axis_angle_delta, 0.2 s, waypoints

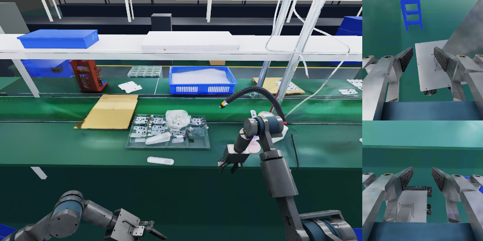R 539 -219 89, 22 0 -98, -1 -100 -1, 46. L 242 71 59, -9 -64 -76, -99 14 1, 52. Base. Camera 49 2 797, 78 0 -63, 0 -100 0

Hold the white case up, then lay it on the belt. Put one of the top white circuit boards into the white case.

right gripper: 4.7
left rotation: -0.99 0.08 0.09 0.1; gripper: 5.3
base: 1.0 0.2 0.0
